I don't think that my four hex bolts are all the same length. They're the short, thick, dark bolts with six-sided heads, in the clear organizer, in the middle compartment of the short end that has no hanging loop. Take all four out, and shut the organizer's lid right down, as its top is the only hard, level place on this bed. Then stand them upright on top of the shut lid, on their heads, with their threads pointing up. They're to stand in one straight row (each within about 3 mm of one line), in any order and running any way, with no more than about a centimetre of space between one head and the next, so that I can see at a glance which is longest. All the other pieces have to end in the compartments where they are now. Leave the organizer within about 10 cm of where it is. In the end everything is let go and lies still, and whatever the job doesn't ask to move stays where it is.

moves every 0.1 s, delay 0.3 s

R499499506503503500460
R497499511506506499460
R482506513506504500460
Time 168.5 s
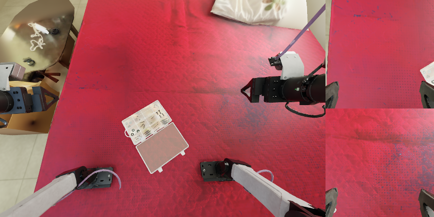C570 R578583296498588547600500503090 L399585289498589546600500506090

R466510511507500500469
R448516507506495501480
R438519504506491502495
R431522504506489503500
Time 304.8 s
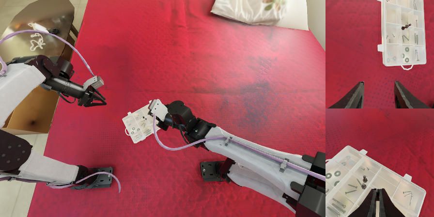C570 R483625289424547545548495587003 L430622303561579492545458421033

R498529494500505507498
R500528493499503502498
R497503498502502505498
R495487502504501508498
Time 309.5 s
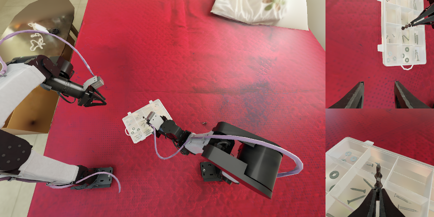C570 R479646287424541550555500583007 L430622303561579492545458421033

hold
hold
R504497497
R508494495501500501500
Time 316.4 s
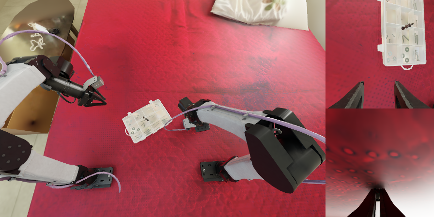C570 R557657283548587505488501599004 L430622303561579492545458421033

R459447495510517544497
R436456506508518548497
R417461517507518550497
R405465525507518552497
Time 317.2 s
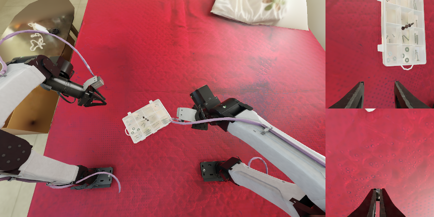C570 R529634286479596520521485596004 L430622303561579492545458421033

R413439521520518559497
R421443506519512555497
R428446495519507552497
R444449496520506548497
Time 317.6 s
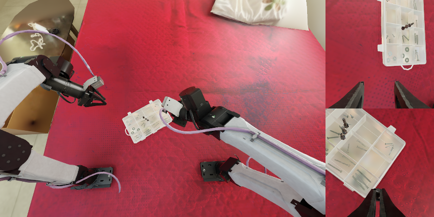C570 R502627292444574538545488588004 L430622303561579492545458421033

R458453500519506545497
R477487502512507531497
R489517498506506519497
R498531494501503508497
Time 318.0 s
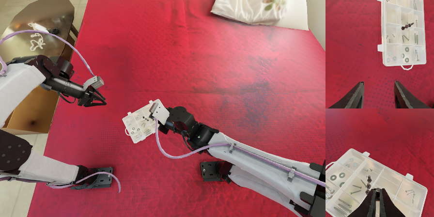C570 R484625287424544548551496586004 L430622303561579492545458421033

R501532492499502502497
R498504498502501505497
R494487501505501507497
R494480503505501508497
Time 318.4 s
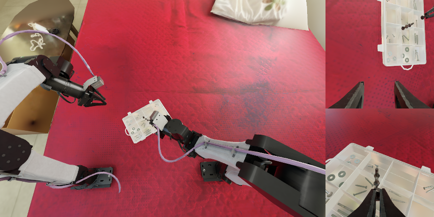C570 R484642284425545549555500584004 L430622303561579492545458421033

R495481502505500508497
R495483502505500507497
R495483502505500507497
R496485501504500506497
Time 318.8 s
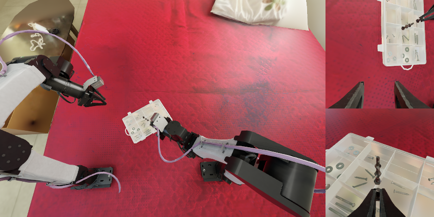C570 R484643284426545549555500583004 L430622303561579492545458421033

R498489501503500504497
R499492501502500503497
R499495501
R500496500
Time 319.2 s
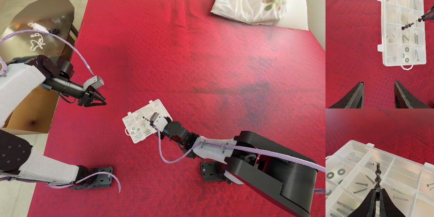C570 R483640284424540551555499584004 L430622303561579492545458421033

R500498500
hold
hold
hold
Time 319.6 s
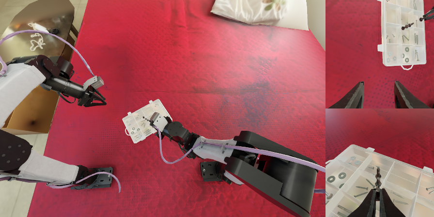C570 R483639284423538551555499583004 L430622303561579492545458421033

R499503501499500499497
R497507502
R496512502498500497497
R495517503497500496497
R495518503497500496497
R495517503497500496497
R496512503498500497497
R496509503
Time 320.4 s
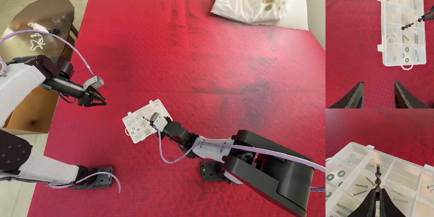C570 R483642285424541551555500583004 L430622303561579492545458421033

R496508502
R497508502
R497508502
R497507502
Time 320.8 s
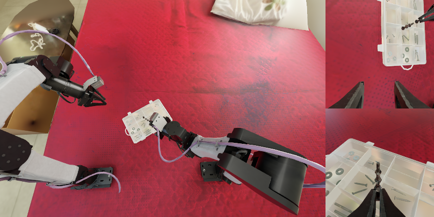C570 R482643285424541550555500583004 L430622303561579492545458421033

R498507501
R499505500
R500504500
R500502500
hold
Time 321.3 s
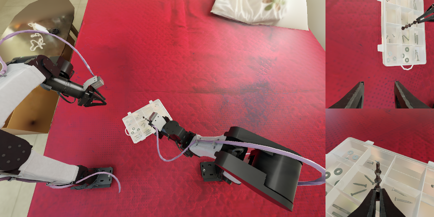C570 R482644285425542550555500583004 L430622303561579492545458421033

hold
hold
hold
hold
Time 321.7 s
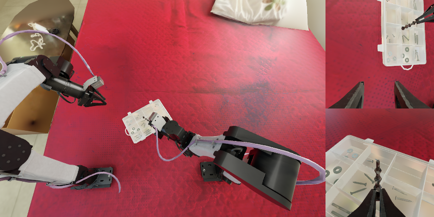C570 R482645285425543550555500583004 L430622303561579492545458421033

R500501500
R500504500500500499497
R500505500
R499506500499500499497
R499503500
R500503500
R501503499500500499517
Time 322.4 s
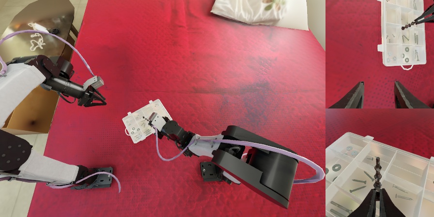C570 R482646285425544550555500583004 L430622303561579492545458421033

R501502499500500499517
R501502499500500499513
R501502499
hold
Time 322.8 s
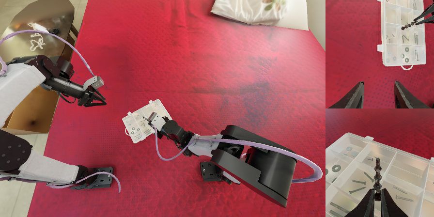C570 R481646285425544550555500583019 L430622303561579492545458421033

hold
R505498497500500500500
R509495495500500501500
R515489490501500502500
R520480487502500504500
R521465487505500508500
R521457487507500510500
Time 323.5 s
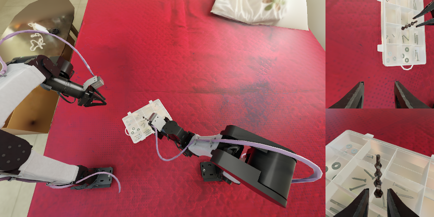C570 R484647283426546549555500583020 L430622303561579492545458421033

R517462490506500510500
R512470493505500508500
R507484497503500505500
R505492498
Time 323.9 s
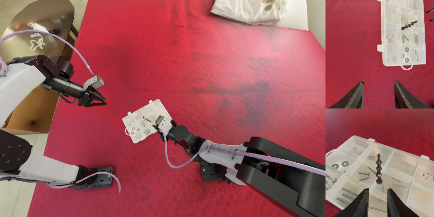C570 R489636280423537552555499583020 L430622303561579492545458421033

R504495498
R503494499
R503494499
R503494499
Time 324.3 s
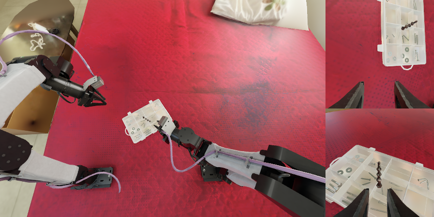C570 R490634279422534552555499583020 L430622303561579492545458421033

R502493499
R501493500
R500494501
R500498501
hold
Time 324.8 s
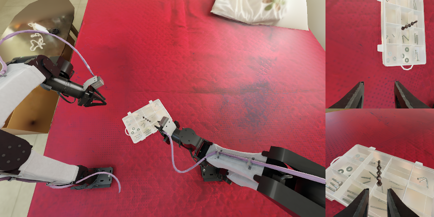C570 R491633279422533552555499583020 L430622303561579492545458421033

hold
hold
hold
hold
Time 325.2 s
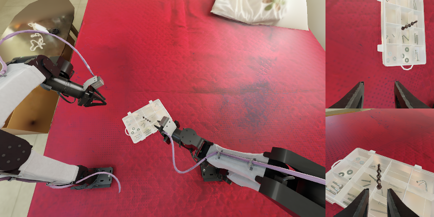C570 R491632279421532553555499583020 L430622303561579492545458421033

hold
hold
hold
hold
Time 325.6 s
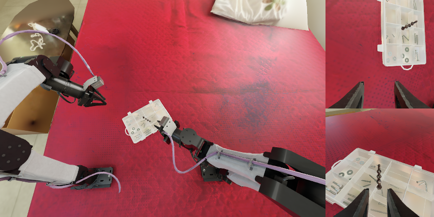C570 R491632279421532553555499583020 L430622303561579492545458421033

hold
hold
hold
hold
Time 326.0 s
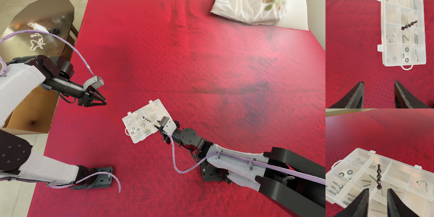C570 R491632279421532553555499583020 L430622303561579492545458421033

hold
hold
hold
hold
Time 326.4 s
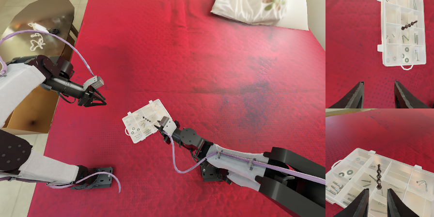C570 R491632279421532553555499583020 L430622303561579492545458421033

done
